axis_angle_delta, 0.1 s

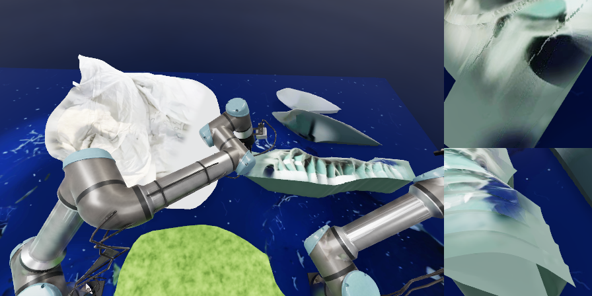R 480 -1047 203, 23 53 -81, 92 -40 0, 87. L 530 -194 176, -4 -30 -95, -99 14 0, 87. Camera 3 1 996, 57 -7 -82, -4 -100 6

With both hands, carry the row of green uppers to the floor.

right position: 0.0 0.0 0.2; rotation: -0.84 -0.36 0.41 0.1
left position: 0.0 0.0 0.1; rotation: -0.86 0.44 0.26 0.2
